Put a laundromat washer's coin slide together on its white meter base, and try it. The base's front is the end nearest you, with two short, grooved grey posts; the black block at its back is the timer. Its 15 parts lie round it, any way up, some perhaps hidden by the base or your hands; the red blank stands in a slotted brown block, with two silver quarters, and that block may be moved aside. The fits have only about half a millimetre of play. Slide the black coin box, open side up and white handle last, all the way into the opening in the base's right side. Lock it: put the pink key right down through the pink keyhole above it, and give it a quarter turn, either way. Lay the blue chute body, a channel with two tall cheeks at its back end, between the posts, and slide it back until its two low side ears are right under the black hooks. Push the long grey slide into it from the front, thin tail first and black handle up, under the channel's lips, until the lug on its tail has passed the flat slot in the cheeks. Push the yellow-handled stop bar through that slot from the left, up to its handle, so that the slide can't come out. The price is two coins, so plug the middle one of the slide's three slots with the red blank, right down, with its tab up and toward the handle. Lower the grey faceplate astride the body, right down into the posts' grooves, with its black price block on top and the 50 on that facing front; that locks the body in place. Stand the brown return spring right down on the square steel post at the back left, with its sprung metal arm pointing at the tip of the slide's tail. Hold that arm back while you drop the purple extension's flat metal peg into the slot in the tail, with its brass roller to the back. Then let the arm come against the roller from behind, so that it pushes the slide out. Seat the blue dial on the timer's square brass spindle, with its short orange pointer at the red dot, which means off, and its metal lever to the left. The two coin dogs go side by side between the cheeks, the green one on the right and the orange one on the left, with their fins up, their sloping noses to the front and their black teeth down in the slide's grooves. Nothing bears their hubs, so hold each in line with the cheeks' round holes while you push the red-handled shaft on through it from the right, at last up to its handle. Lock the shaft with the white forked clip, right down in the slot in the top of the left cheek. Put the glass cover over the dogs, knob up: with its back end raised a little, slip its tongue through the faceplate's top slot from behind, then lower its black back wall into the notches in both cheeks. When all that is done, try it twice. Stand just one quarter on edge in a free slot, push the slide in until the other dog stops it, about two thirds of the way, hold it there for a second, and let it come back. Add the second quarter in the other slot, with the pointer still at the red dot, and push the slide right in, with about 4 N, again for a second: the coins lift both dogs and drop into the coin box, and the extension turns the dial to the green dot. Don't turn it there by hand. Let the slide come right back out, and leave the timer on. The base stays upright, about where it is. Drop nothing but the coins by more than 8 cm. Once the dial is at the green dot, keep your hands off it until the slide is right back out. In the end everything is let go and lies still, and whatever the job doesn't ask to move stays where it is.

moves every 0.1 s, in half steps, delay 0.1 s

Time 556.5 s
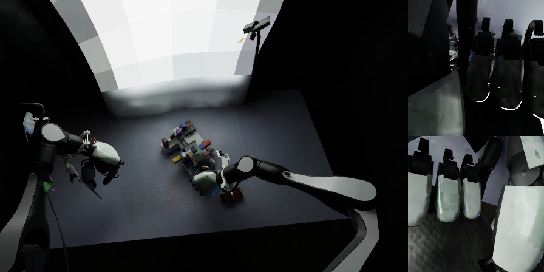C563 R502727314524597493592480535009 L405694297514551415565560547024

R500498506
R500498506
R499498508
R500498506
